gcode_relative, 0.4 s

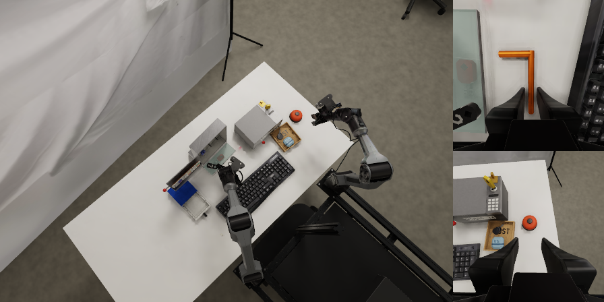R 296 -436 200, 52 -5 -86, -11 -99 -1, 39. L 386 52 13, 3 -17 -98, -99 -10 -2, 20. Camera 189 252 1434, 21 -19 -96, -68 -73 -1

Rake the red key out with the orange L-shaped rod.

T1 G91 G1 X0.0 Y0.0 Z0.0 A0.0 B0.0 C0.0 S40.1
T2 G91 G1 X-1.0 Y9.9 Z5.3 A0.0 B0.0 C0.0 S21.7
